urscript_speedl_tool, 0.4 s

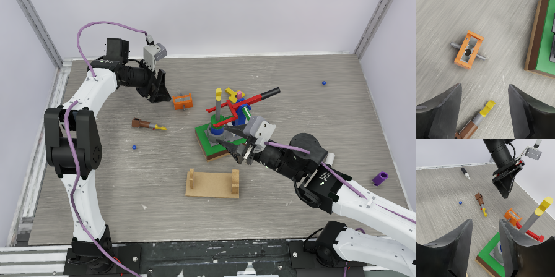R 33 667 405, -86 -5 51, 50 -26 83, 32. L -146 826 662, 73 58 35, 55 -21 -80, 55. Camera 959, -1 86 51, 100 1 0

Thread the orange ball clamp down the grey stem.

speedl(in_tool([0.001, 0.000, 0.000, 0.00, 0.00, 0.00]), a=5) # right
rq_move(161) # right
speedl(in_tool([-0.033, -0.065, 0.067, -0.23, 0.07, 0.52]), a=5) # left
rq_move(97) # left
